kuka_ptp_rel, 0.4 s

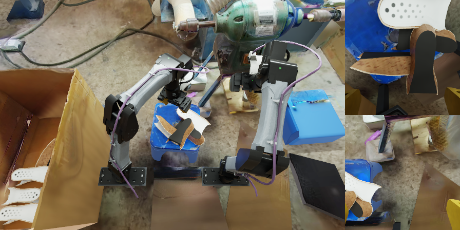R joints -14 77 97 -82 -7 -11, 278 -280 520, 48 0 -88, -2 -100 -2, 93. L joints -38 109 107 -88 8 -7, 261 -6 396, -8 -11 -99, -52 -85 13, 78. Camera -182 5 1137, 47 0 -88, 0 -100 0

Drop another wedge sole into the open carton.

L: PTP_REL {A1 -3.17, A2 3.88, A3 -0.89, A4 2.93, A5 2.43, A6 -3.28}
L: GRIP(78.9)
